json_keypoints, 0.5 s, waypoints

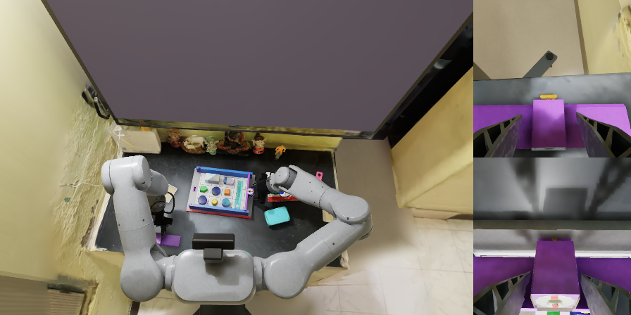R 391 -134 56, 6 57 -82, -99 11 1, 41. L 189 275 56, -56 6 -82, 10 99 1, 46. Camera -88 -43 1285, 48 -2 -88, 1 -100 2
{"right": {"points": [384.6, -202.5, 154.8, 421.8, -137.5, 56.2, 361.2, -130.7, 56.7]}, "left": {"points": [256.6, 267.4, 154.9, 192.2, 307.7, 56.3, 185.5, 241.7, 55.9]}}

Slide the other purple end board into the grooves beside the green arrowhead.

{"right": {"points": [385.5, -202.8, 207.8, 422.8, -137.8, 109.1, 361.9, -131.0, 109.6]}, "left": {"points": [256.3, 267.3, 121.3, 189.5, 294.6, 23.3, 185.5, 254.9, 23.1]}}
